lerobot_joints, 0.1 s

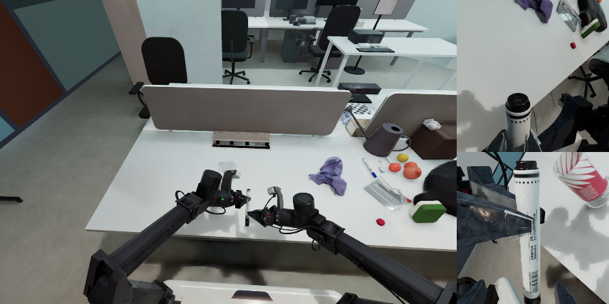R joints 37 73 48 -1 -32 36, 261 -1 208, 29 88 -37, 49 -47 -73, 50. L joints -30 79 63 -18 32 -27, 309 26 225, 33 -80 -50, -46 -59 66, 15. Camera -58 77 851, 70 3 -72, 5 -100 0
{"right_j1.pos": 37.2, "right_j2.pos": 73.0, "right_j3.pos": 48.1, "right_j4.pos": -0.5, "right_j5.pos": -31.9, "right_j6.pos": 35.7, "right_grip.pos": 56, "left_j1.pos": -29.6, "left_j2.pos": 79.4, "left_j3.pos": 62.9, "left_j4.pos": -18.4, "left_j5.pos": 31.9, "left_j6.pos": -27.0, "left_grip.pos": 17}

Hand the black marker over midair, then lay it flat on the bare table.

{"right_j1.pos": 34.4, "right_j2.pos": 65.9, "right_j3.pos": 48.4, "right_j4.pos": -8.8, "right_j5.pos": -30.2, "right_j6.pos": 36.4, "right_grip.pos": 57, "left_j1.pos": -29.6, "left_j2.pos": 79.4, "left_j3.pos": 62.9, "left_j4.pos": -18.4, "left_j5.pos": 31.9, "left_j6.pos": -27.0, "left_grip.pos": 0}
